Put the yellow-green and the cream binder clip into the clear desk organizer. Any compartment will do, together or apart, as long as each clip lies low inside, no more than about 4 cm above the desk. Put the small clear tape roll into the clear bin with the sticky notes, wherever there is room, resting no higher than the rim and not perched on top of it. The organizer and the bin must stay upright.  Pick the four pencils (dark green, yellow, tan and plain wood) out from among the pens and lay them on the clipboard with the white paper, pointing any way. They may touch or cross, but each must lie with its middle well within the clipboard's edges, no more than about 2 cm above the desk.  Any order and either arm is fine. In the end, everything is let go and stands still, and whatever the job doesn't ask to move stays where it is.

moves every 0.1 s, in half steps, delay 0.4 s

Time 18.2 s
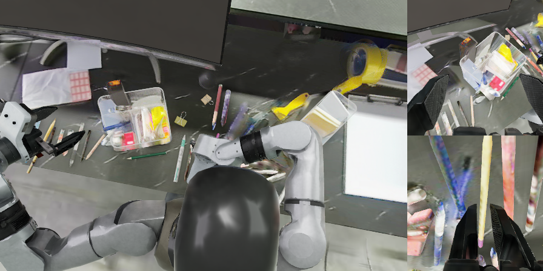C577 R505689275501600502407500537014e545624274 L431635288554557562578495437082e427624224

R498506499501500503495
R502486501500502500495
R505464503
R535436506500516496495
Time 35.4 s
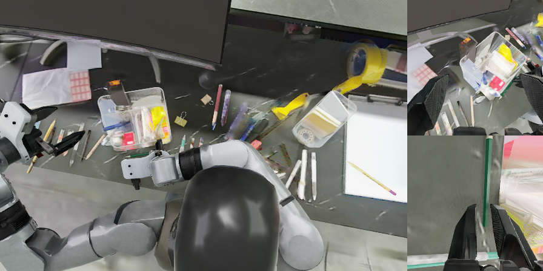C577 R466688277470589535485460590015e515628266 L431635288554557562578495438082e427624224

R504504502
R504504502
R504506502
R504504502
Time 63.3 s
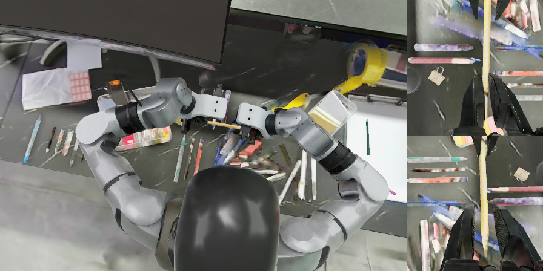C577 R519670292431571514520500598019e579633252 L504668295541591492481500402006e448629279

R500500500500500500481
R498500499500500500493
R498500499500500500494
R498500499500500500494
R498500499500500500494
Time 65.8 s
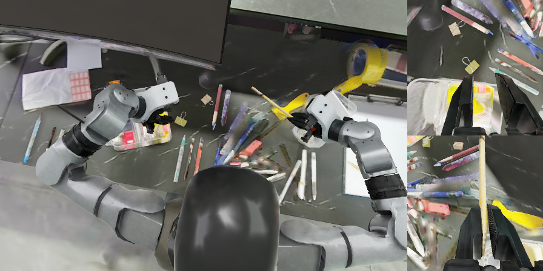C577 R558664298439563549565503576007e588625232 L481659297552584512532494405024e432627261

R634496467517542502494 L392478517514452489500
R629506458513542495494 L368478516515444492500
R620526445502544492494e497510465 L351482505516446499500
R615530442495548487494e498508468 L347484495516450503500
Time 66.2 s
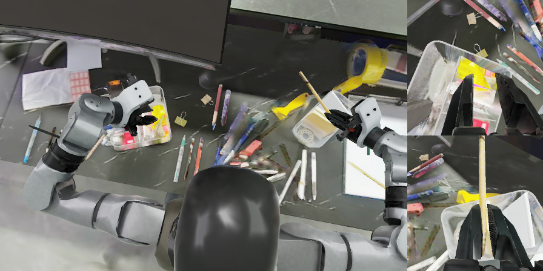C577 R581661299450553568582504557007e588626226 L469658298555580524550491414024e428628250

R606542438485550486494 L357500469512462508500
R597546438478552485494 L366516446511472510500
R583546444477552489494 L398540431510488507500
R572546448476554490494 L424558428509500504500e521514430
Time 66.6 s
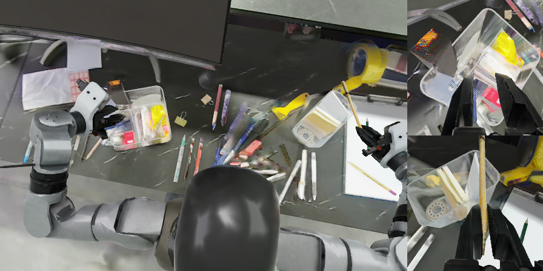C577 R602666290470552580594502534007e588627221 L447657299548575545574493434024e427633238

R553536464480548495494 L455576438505506503500e519514447
R541532471484546497494 L473588451504508500500
R527524480490538497494 L491586469503506499500
R519522485494532499494 L495586478
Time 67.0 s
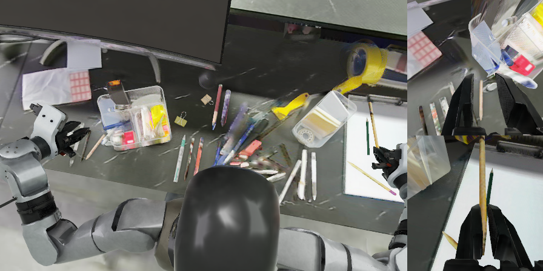C577 R618677279500564576600497503007e587627216 L426661290537572558585499447024e429638226

R511522492498520499494 L500570482495504502500
R510524494498510499494 L501556485496504500500e502502501
R507516495 L500534487494502499500e496492498
R511508492 L503518488
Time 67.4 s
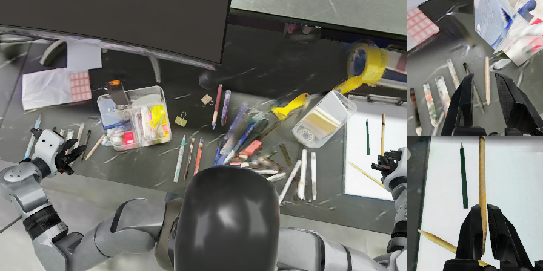C577 R624683275519571568597494478007e587628215 L420675283539569561584501446024e432642220

R510502489 L503506493
R509500491 L504504491
R509500491 L503504490
R509498491 L503502490
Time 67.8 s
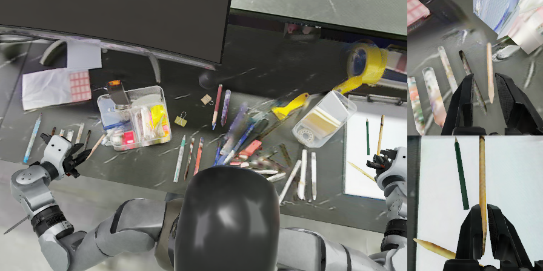C577 R624686276522570567596496472007e587630215 L420683282539570560583501445024e433644221

R508498493 L503502495
R505500494
R504498500
hold
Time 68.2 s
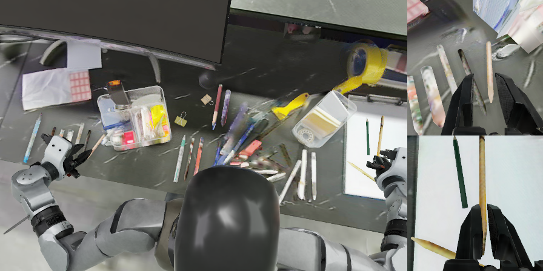C577 R624686275523571567596495472007e587630215 L420683282539570559584500445024e433644221

hold
hold
hold
R500500500500500500514 L507502495500500500489
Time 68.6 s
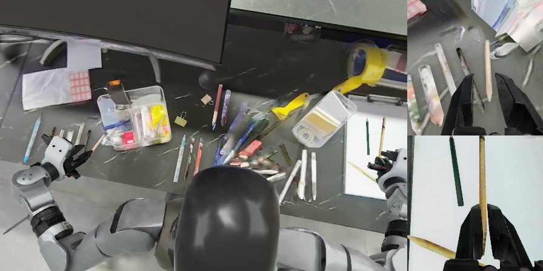C577 R625686274524571566596494472007e587630215 L420684281539571559583500445024e433644221

R500500500500500500514 L512506490500498500489
R500500500500500500510 L511510492502498501494
L504514495
L501520498
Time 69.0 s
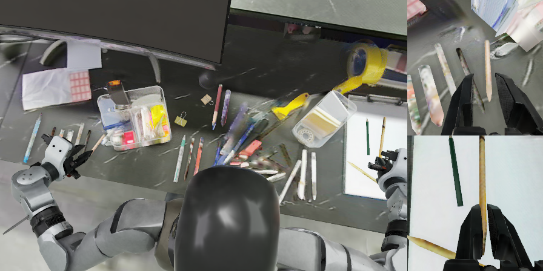C577 R625686274524571566596494472008e587630215 L420684281539571558583500444021e433644220

L498524499
L496524498
L497522496
L497516496
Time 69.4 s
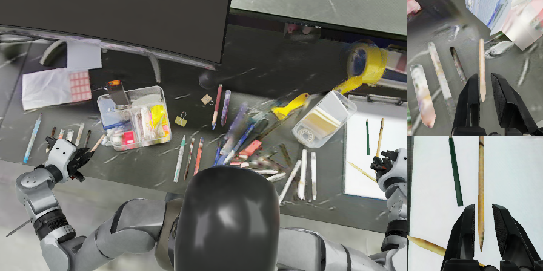C577 R625686274524571566596494472019e587630215 L422684280539571559583500444013e434644219

L497512496
L499508497
L499508497
L499506497
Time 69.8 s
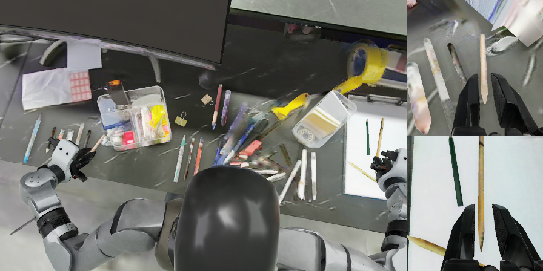C577 R625686274524571566596494472019e587630215 L422688281539571559583501444013e434646220

L499506497
L499506497
L499506497
L499506497
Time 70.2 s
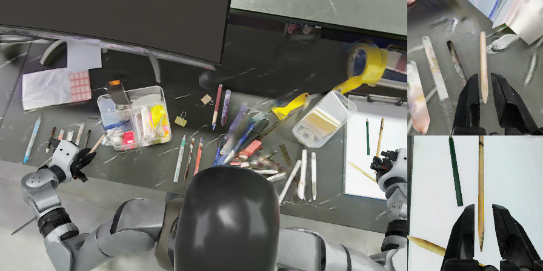C577 R625686274524571566596494472019e587630215 L422688280539571559583501444013e434646220

L499506497
L499504497
L499504497
L499504497
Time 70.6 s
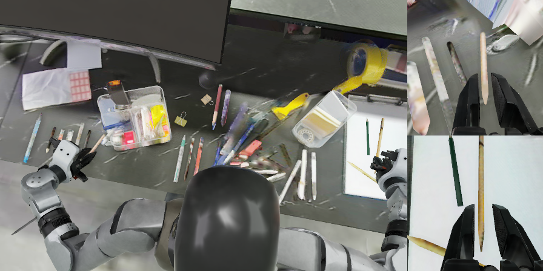C577 R625686274524571566596494472019e587630215 L422688281539570559583501444013e434646220

L500504496496498498487
L499504497496498498487
L503504495496500498495
L503504495
L503504495
R500494500 L501488494
R500488500 L500472496
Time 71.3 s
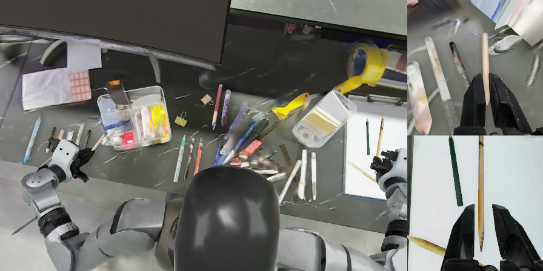C577 R625686274524571566596494472019e587630215 L422688281538570560583502445005e434646220

R496476503501496503500 L481436498510490503496
R492466507503494504500 L462398510528480507496
R478456518508486506500 L474366521541484507496
R465450527513480506500 L495352529543490503496
R445440544518470509500 L554372535532518493496
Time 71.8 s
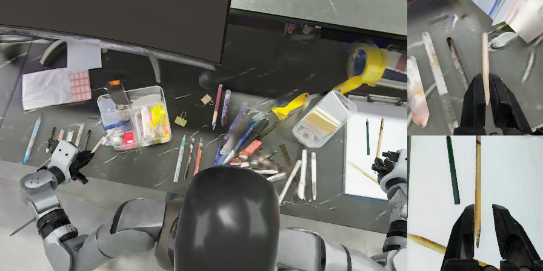C577 R626685273525572565596492472019e587629215 L421687279538572558584499446005e434645218

R428436556523464511500 L600396537519540485496
R415436565524460514500 L632430535503556479496
R407438564523458516500 L640450532496562480496
R400440560523456516500 L642470529488564483496
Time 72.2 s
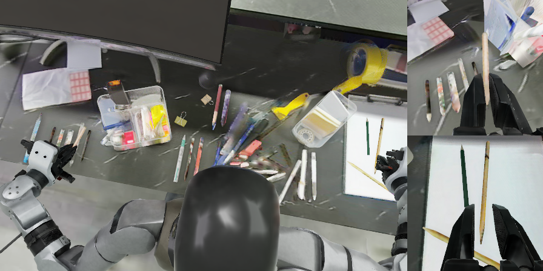C577 R622679275517571568598494481019e587624214 L418667282532560574588510454005e434641214

R392444557521454517500 L640482523485564486496e468464571
R386450551517448515500 L637494520482564491496e473458583
R381458540512444512500e504516520 L633500520483562494495
R377478520504442506500 L616506518487554498495
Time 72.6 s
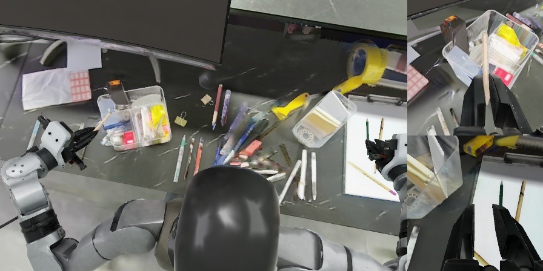C577 R608669285494563577600502506019e587620215 L440655289559553561570503429005e431637220

R374490508499442502500 L596516513489546504495
R367494500495440496500 L571520510493536505495
R360498495493438492500 L558520508497530507495
R353504487490440488500 L547522507497524507495
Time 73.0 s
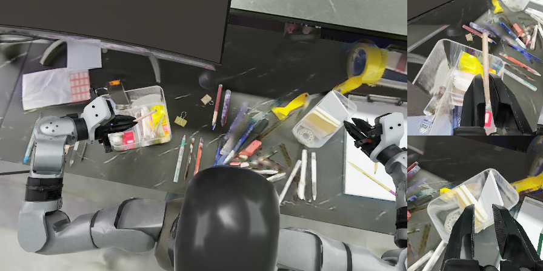C577 R588659295464552577592507538019e588621219 L464654293578556527536493407006e426630235

R353508482489442486500 L546524507498522508495
R352514479488446483500 L547534505499524511495
R356516481488448479500 L549544504501526516495
R365522481489450477500 L561550503506530521496
